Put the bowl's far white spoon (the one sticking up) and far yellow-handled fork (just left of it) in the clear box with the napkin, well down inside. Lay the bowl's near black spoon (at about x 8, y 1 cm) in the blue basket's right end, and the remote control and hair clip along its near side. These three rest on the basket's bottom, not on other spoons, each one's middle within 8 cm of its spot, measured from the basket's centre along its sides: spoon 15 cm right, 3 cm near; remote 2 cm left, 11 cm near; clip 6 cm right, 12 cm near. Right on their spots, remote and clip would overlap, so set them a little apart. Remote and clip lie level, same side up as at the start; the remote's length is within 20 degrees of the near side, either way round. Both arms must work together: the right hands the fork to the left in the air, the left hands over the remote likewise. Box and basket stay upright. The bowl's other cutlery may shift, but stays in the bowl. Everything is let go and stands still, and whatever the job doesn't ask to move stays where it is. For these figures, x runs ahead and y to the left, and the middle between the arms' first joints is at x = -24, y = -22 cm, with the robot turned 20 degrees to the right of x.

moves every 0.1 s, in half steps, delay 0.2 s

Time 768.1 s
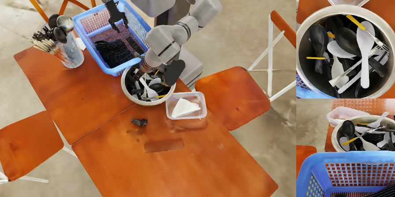C564 R468689439544574449420506440044e414648526 L490677364478591536434513426037e540611376

L504502502
L507502502
L505502503
L504502502
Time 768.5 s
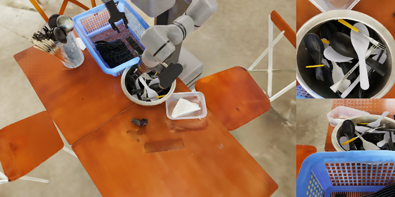C564 R468689439544574449420506440044e414648526 L490677364479591536430512429036e538611376

L506502501
L506502501
L506502501
L506502501
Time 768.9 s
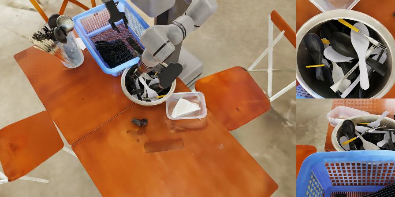C564 R468689439544574449420506440044e414648526 L490677364479591536430513429036e538611376

L506502501
L507502502
L507502502
L504502502
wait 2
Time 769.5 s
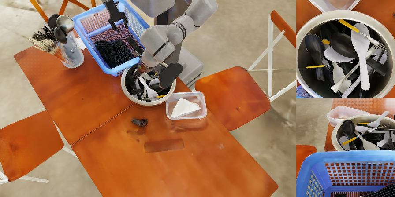C564 R468689439544574449420506440044e414648526 L490677365480591536430513430036e538611376

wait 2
L518526491
L532548480
L529542482
L517542492
L513552494499500498500
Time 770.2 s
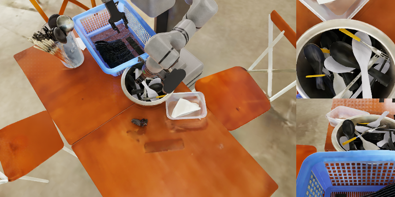C564 R468689439544574449420506440044e414648526 L495683362480591537430513430036e539614376

L511554504
L500544510
L494540515
L494540515
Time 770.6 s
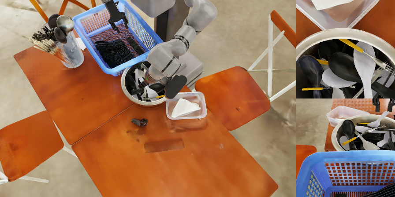C564 R468689439544574449420506440044e414648526 L496693362481591536430513430036e540618377

L497526510500500500464
L501510502500500500464
L502502499500500500478
L502500499500500500487
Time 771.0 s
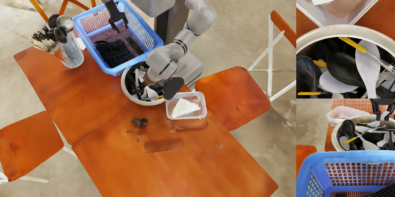C564 R468689439544574449420506440044e414648526 L495698364481591536430513430015e542622377

L499500498499500498487
L499500498499500498487
hold
hold
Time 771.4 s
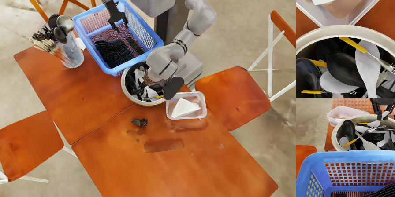C564 R468689439544574449420506440044e414648526 L495698364481591536431514429015e542622378

L498504504489500496490
L496508511479500493490
R489484489489492509500 L500510513474502493490
R477468480479482519500 L501512512470500491490
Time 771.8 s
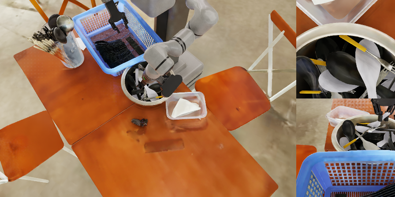C564 R468689439544574449420506440044e414647526 L494699366483594529431510428015e545623378

R481460469475480523500 L501512512469502489490
R490462465475480523500 L501512512470502488490
R505470461476480524500 L499512511470502488490
R513478459476480524500 L496510511470502491490
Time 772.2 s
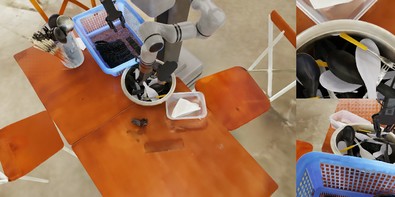C564 R465682434541572443430484430044e412645524 L494701368491599508432500427015e550625379

R523482464475478523500 L495504509470502491490
R522486467476480521500 L496502511470504488490
R525488467476480521500 L493496513469504489490
R528488465475478523500 L490490516470502491490
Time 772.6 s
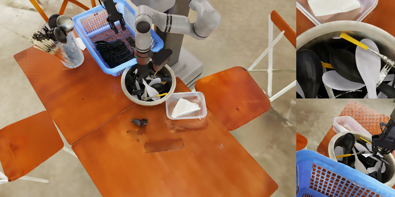C564 R467679426537568437445462426044e412645520 L494703371500599486431489428015e545626379

R531490462475478523500 L488490514470504491490
R535490460476480521500 L488492514470504488490
R536490459476480521500 L490482510482504494490
R537488460475478523500 L492470506
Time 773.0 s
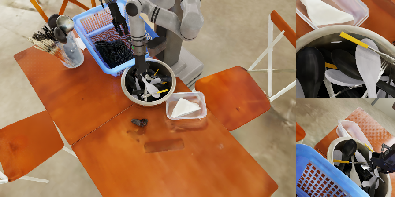C564 R473678419536563431464441427044e414647515 L493701373508593464430479432015e535627379

R536490461475480523500e519516480 L499464498e492456486
R533492461475480520500e518514481 L499464498e490446485
R533492464475480520500 L490452497500488500490
R528492465476480521500 L486446501500476500490
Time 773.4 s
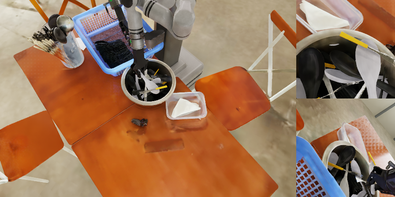C564 R480677411537556426486425436044e417649510 L492695374507592462429478433015e528624379

R536492459476478521500 L469452506500472500490
R537492450476480521500 L459462512500470500490e435450511
R537492453476480521500 L451478516500470500490e434448516
R532494460479482519500 L451488508500476500490
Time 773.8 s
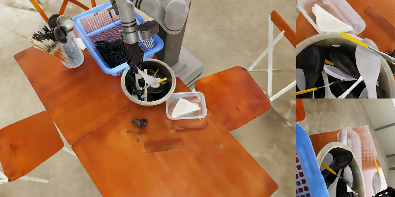C564 R486677403539550423508414449044e419649506 L487686375515592464445478420015e519617380

R522496470484486512500 L460496511500482500490
R517496476487490510500 L469500512500486500490
R512496483491492507500 L476500509500488500490e473476514
R512496486492492506500 L481500508500490500490e477472510
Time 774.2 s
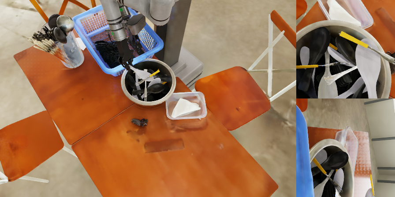C564 R490676396542545421522411461044e420648501 L479684377520592467458477412015e509611383

R509496488494494505500 L481496505501492502490
R507498489495496507500 L485500504501494502490
R508498491494496505500 L487502506502494499490
R508498491494494505500 L487502506500494500490
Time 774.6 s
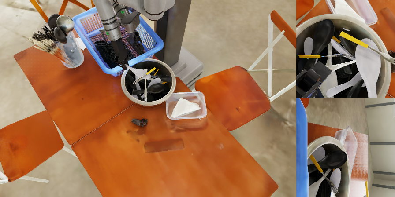C564 R492676393543543421527410466044e420647499 L475685378522592468463477410015e504608386

R505498491494496505500e496488488 L487500506500494500490e485484510
R505496493 L491500502e489482506
R502496496 L494498502
hold
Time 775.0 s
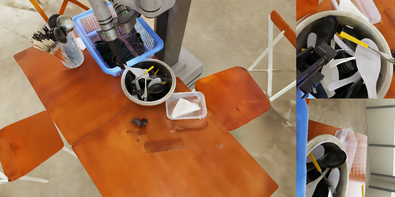C564 R493676392544542420531410469044e420646497 L473685379524592469467478408015e502607387

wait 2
R515510478500498500500
R530522454500496503500
R531516465
R534512468
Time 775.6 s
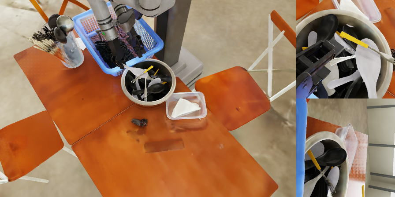C564 R495679387543542421532410469044e422646494 L473685379524592469467478408015e502607388

R529518462
R523512474
R522508480e513488474
R519510475e513484472
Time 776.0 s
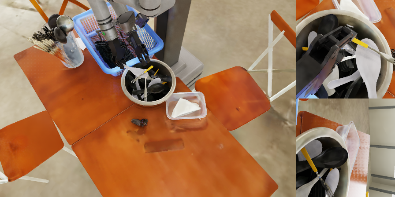C564 R500682381544542421532410470044e428645487 L473685379524592469467478408015e502607388

R516506482
R516504488
R512506486
R512506486
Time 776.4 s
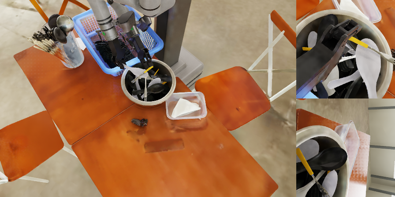C564 R502684377544542421532410470044e430644483 L473685379524592469467478408015e502607388

R511504489
R509502493
R508500497498498501460e500488490
R504498499498498501460e498490491
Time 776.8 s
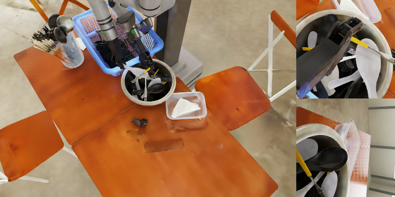C564 R503685374544542421532410470044e432643481 L473685379524592469467478408015e502607388

R499498498498498504468
R496500498500500500488
R499498498500500500494
R500500500500500500495
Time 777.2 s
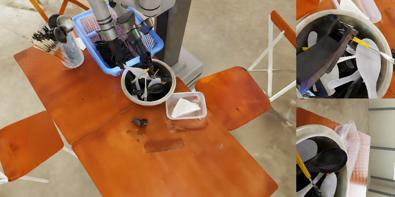C564 R504685374545542421533410471006e432642480 L473685379524592469467478408015e502607388

R500500500500500500495
R500492500
R500484500
R500486500
R499494498
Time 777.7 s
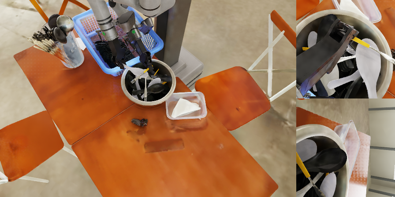C564 R504684374545542421533410470005e432641480 L473685379524592469467478408015e502607388

hold
hold
hold
R509492511 L506506469503500500490
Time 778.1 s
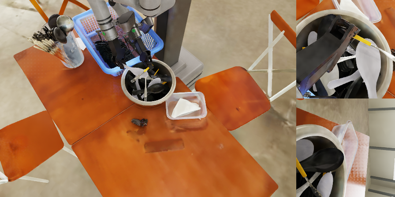C564 R504683374545542421533410471005e432641480 L473685379524592469467478408015e503607387

R519488524 L513512442507498502490
R521490524 L517512438504494502490
R520496522 L523508441504496502490
R523498525 L528504439507498502490
R525500526 L533502436505496503490
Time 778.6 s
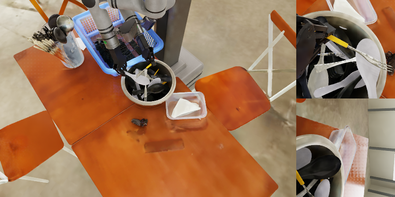C564 R507681378545542421533410471005e432644482 L475687368523594473467482407015e508607384

R514502514 L544506450505496503490
R505502506e498494497 L557508460507496502490
Re495490494 L563508463508498501490
L566510471508498504490
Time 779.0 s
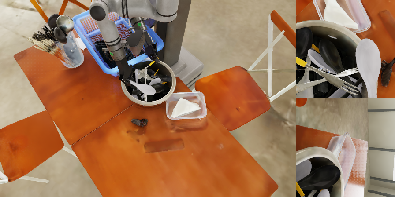C564 R510682382545542421532410470005e434646483 L484688357521595478469485406015e518606379

L572512479507496502490
R496498498 L574512485507496499490
R495498497 L574512490508498501490
L572510484507498502490
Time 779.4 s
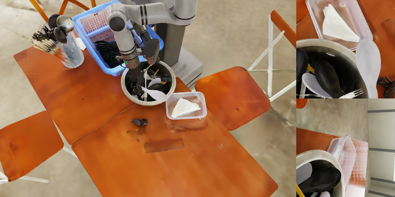C564 R511681382545542421532410470004e433645483 L497690353520596483469490405015e532606376

L574512485506496501490e568506499
L571512487507496502490e567508504
L576512486507498502490
L573512486506496501490
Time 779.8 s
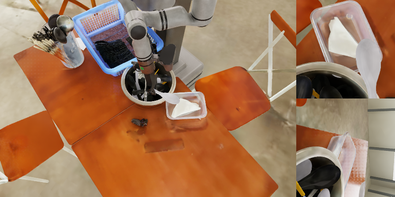C564 R510681381545542421533410470004e433645483 L511693350518598488470494405015e545606376

L570520488506496501490
L568526489507498502490
L568528492507498502490
L552542498
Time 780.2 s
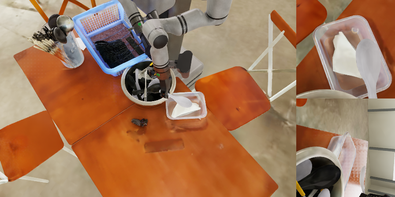C564 R510681382545542421533410471004e433645483 L525696348517598493470498405015e556606378

L537558504
L529564508
L522564508
L515566509
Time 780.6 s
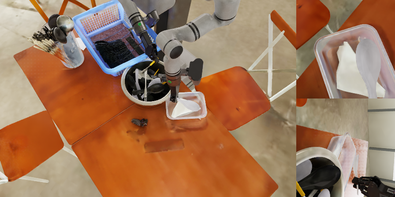C564 R510681382545542421533410471004e433645483 L533706348516598494472499404015e562610380

Re498492494 L508556507
Re498492494 L502544503
R498498497 L500522500500500500517e498526504
L501508502500500500517e502516503
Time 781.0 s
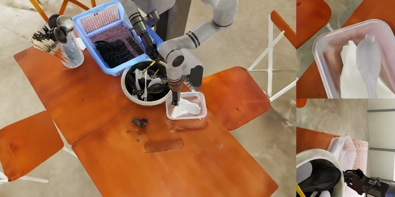C564 R511681382545542421533410470004e433645482 L535717348517598494472499404015e562616381

L504504502500500500514
hold
hold
hold
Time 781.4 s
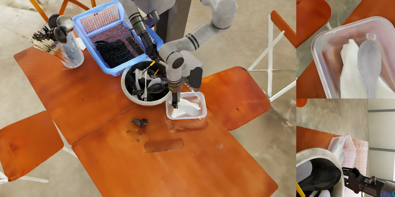C564 R511681382545542421533410470004e433644482 L535718349517598494472499404029e563618381

hold
L497470500
L496440501
L498424497
L500448497
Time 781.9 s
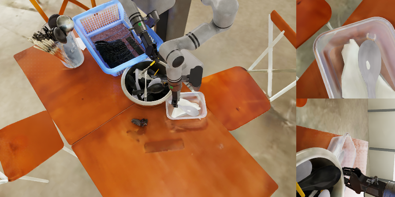C564 R511681382545542421533410471004e433644482 L535713349516599495471499404029e563615381

L494460499500512503500
L488458504502526506500
L488458504501532507500
L489462506501534507500
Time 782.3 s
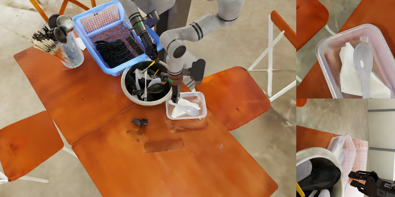C564 R511681382545542421533410471004e433644482 L533703349513599494462499408029e566608381

L486464508501534507500
L483466508501534507500
L483466508502536509500
L483466508502534509500
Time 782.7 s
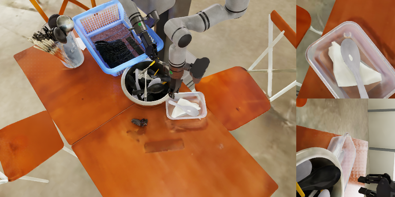C564 R511681382545542421533410471004e433644482 L529696351506599492438497421029e570603384

L483466508501534507500e515490509
L482466509501534507500e512494509
L486470511503534508500
L486470511503534508500
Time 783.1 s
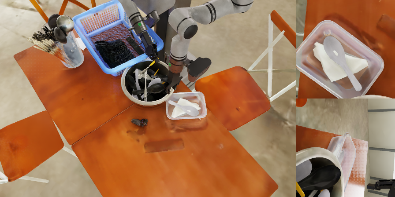C564 R511681382545542421533410471004e433644482 L524688353497600492420493441029e573600386

L484472512502534506500
L483472514502534506500
L484474515502534509500
L486476514502534509500
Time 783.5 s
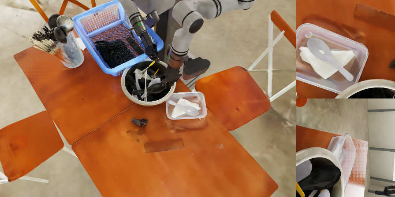C564 R511681382545542421533410471004e433644482 L520683355490599496407489465029e574598387

L485478517503534508500
L482478519503534508500
L482480522502534509500
L482480522502536509500
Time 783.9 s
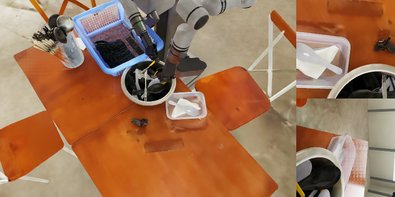C564 R511681382545542421533410471004e433644482 L517678359483599501402483491029e575598388

L484484525503536508500e498518497
L481486525503534508500e495522494
L481490528503536508500
L480488529503536510500
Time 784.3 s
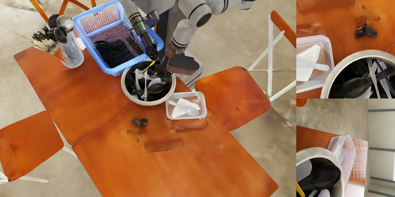C564 R511681382545542421533410471004e433644482 L513674363479597507404478518029e575600387

L480488529503536510500
L481490528503536508500
L480492526503536508505
L481494528503536510505
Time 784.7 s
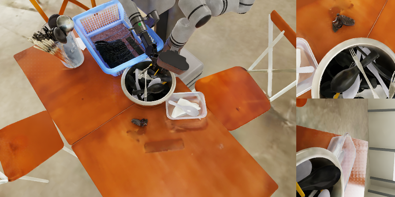C564 R511681382545542421533410471004e433644482 L510672369476596515414472543029e574602386

L483504526503530508500
L481510525502526506500
L483524521502514503500
L487532516e495534497
